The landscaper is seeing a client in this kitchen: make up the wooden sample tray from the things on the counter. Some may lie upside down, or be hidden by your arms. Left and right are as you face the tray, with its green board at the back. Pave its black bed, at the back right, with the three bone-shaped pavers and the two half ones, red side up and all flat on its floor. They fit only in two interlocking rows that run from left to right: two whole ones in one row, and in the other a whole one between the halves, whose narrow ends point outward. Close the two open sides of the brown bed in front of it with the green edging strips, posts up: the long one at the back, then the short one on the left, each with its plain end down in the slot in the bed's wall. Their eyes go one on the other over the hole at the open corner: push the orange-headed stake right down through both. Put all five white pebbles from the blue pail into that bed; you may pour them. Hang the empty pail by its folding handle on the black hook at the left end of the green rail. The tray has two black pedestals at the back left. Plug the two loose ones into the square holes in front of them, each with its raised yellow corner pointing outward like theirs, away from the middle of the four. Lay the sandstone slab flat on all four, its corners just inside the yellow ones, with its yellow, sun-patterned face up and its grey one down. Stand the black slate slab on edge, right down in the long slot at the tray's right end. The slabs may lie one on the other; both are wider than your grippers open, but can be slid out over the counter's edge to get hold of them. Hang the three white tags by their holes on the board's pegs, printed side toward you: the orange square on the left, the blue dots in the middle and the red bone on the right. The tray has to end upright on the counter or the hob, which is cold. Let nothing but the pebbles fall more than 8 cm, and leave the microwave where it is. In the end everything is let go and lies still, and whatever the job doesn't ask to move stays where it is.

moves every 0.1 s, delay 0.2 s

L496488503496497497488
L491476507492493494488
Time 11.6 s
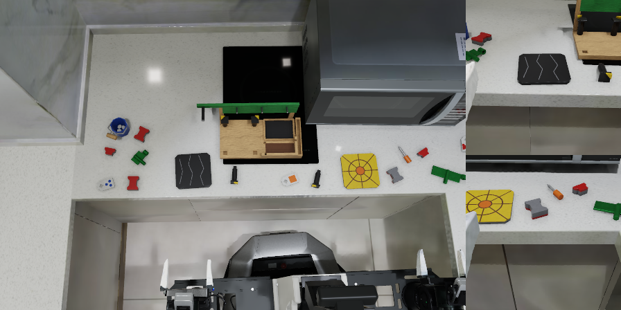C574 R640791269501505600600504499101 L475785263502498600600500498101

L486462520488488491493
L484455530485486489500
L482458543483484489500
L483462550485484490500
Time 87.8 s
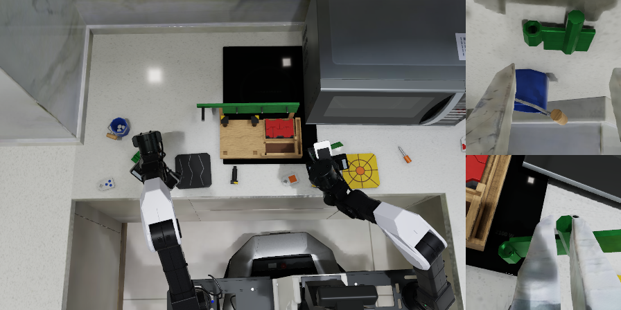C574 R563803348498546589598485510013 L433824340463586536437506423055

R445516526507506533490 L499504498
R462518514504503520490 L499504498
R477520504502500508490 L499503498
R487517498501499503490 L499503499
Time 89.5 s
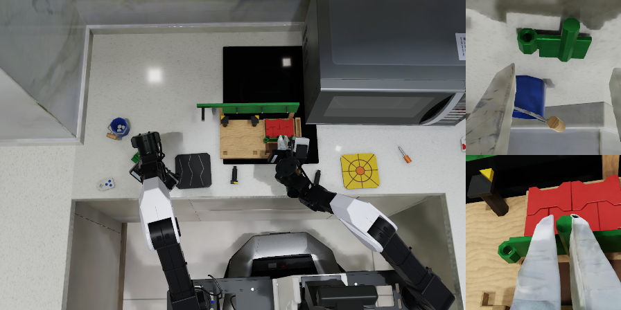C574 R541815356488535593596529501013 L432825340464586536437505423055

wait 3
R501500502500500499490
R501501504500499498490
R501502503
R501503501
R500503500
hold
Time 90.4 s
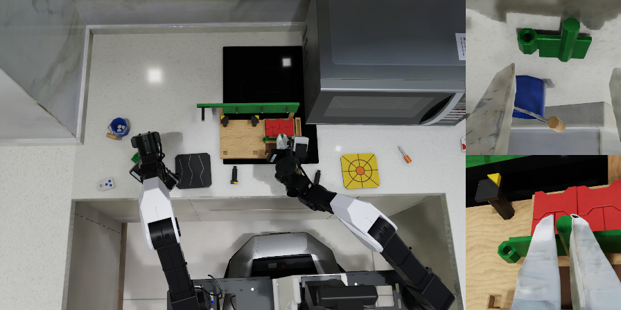C574 R541814357487535593596529502013 L432825340464586536437505423055

hold
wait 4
R502503501499501499490
R503505501499501498490
R503508500
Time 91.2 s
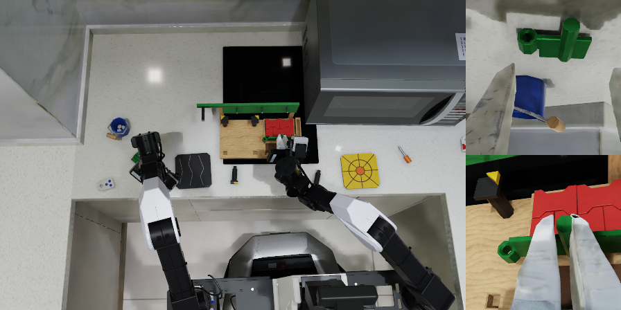C574 R540814357487535593596529503013 L432825340464586536437505423055

R503511499
R502511500
R502510500
R502509500
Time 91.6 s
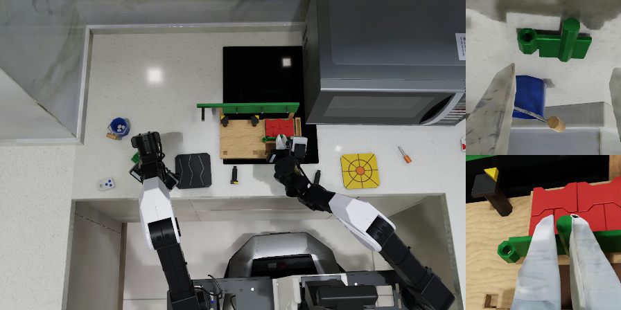C574 R540817357487536593596528503013 L432825340464586536437505423055

R502507500
R501507500
R501508500
R501508500
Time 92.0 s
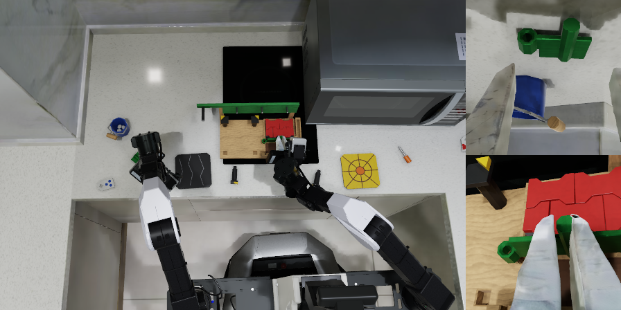C574 R540819357487536593596527502013 L432825340464586536437505423055

R502508500
R502508500
R501508500
R501507500
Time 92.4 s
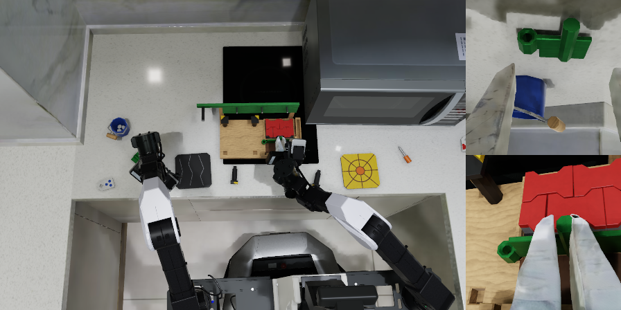C574 R540821357487535593596528502013 L432825340464586536437505423055

R502506499
R502506499
R502506499
R502506499
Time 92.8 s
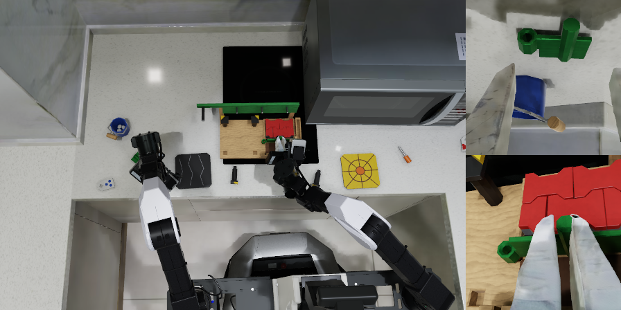C574 R540821357488535593596528502013 L432825340464586536437505423055

R502506499
R502506499
R502506499
R502506499
R502505500
R501505500
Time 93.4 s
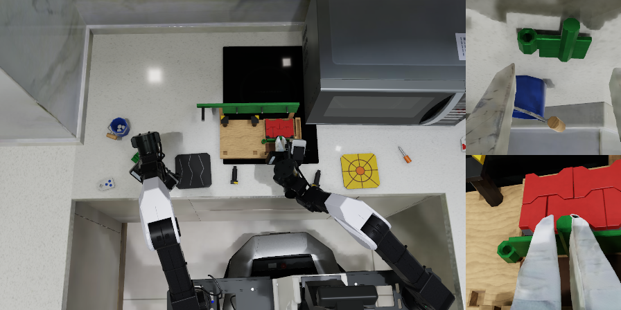C574 R540821357488534593596528502013 L432825340464586536437505423055

R501505500
R501504500
R501504500499500499514
R501504500499500499510
R502504500499500499507
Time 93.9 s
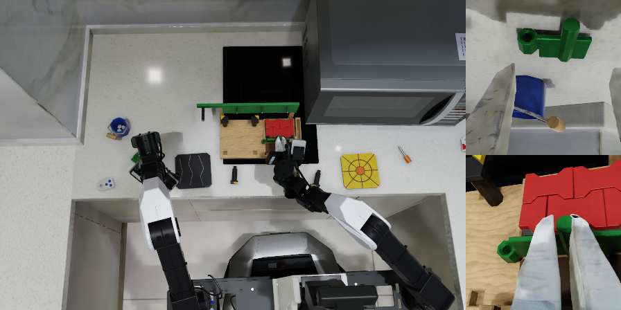C574 R540821357488534593596528503014 L432825340464586536437505423055

hold
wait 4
R502495495
R502489491
R500482486
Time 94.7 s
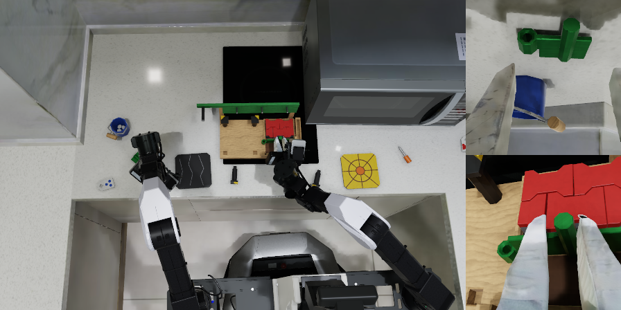C574 R541822357487535593596527503021 L432825340464586536437505423055

R499474484
R496474490503500503500
R493475497504500504500
R492479500504500504500
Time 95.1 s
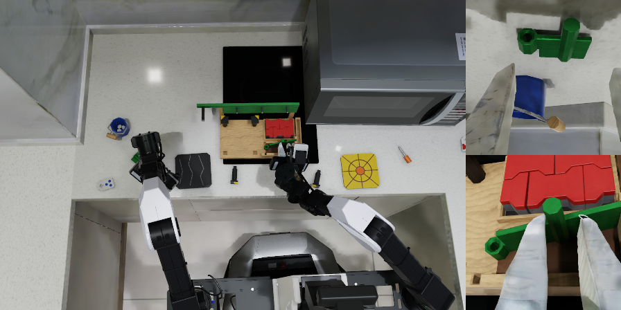C574 R544822352491539591597523500022 L432825340464586536437505423055

R492483500503499504500
R492484500503499504500
R492484500503499504500
R493487500503499504500
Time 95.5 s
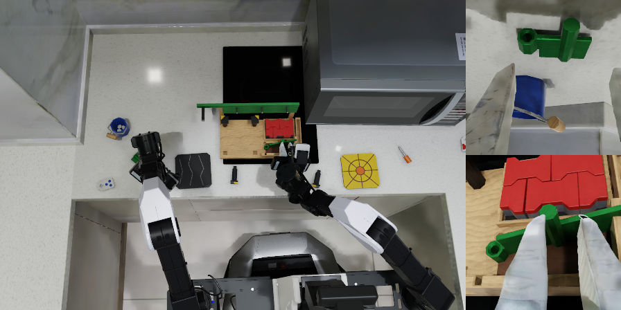C574 R544820352491539592597523500022 L432825340464586536437505423055

R495490501502500503500
R497494501
R498496501
hold
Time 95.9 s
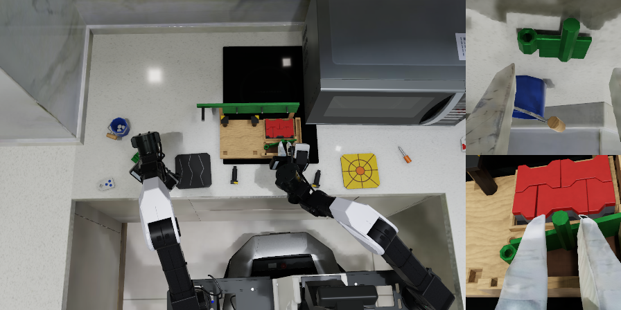C574 R543817352489537592597526501022 L432825340464586536437505423055

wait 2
R500501501501495493506
R499503502501490486506
R500504503500488484500
R501505503500488483500
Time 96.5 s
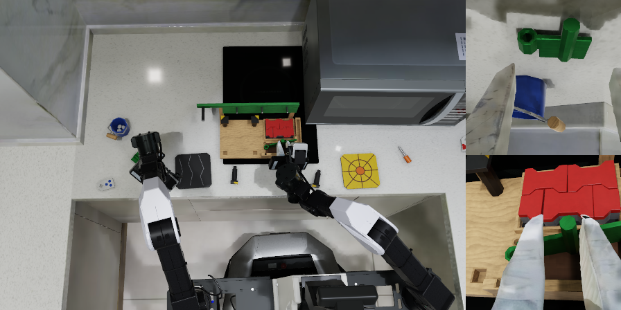C574 R541817352486537592598516509027 L432825340464586536437505423055

R503506506501493489500
R504508509500497496500
R503511509
R503513509
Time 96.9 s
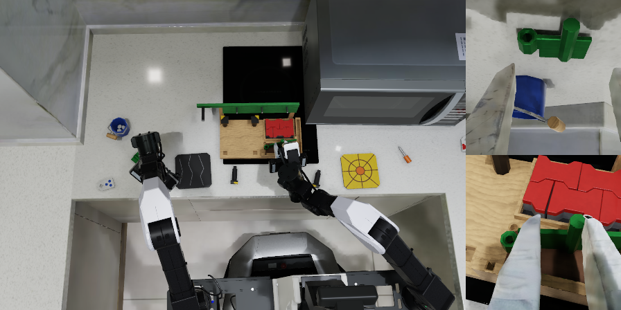C574 R540818353480539590598501522027 L432825340464586536437505423055

R502509507
R501505504
R502502502
R502501502
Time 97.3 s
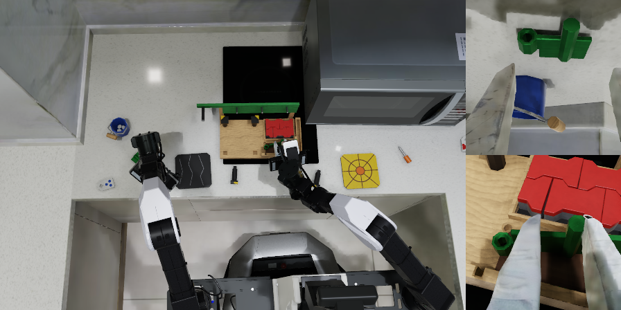C574 R540821354480539590598500522027 L432825340464586536437505423055

R502501502
R502501502
R502501502
hold
hold
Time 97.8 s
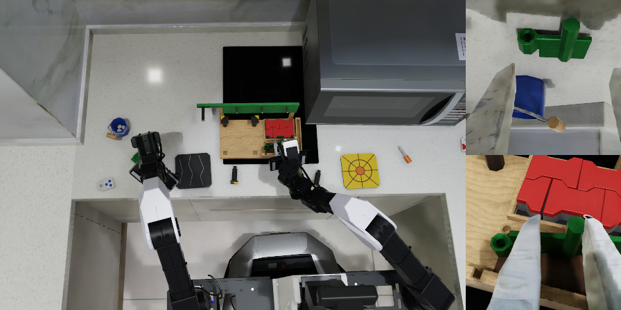C574 R540821355480539590598500522027 L432825340464586536437505423055

hold
R500500500500500500472
R500500500500500500472
R499500500500500500486
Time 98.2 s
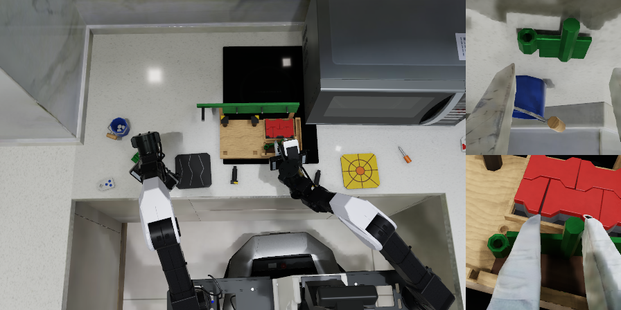C574 R541822355480539590598500521014 L432825340464586536437505423055

R499500499500500500490
R499500499500500500490
R500500500500500500490
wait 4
R501499502500506500490
R501498504501512501490
R501500505500513500490
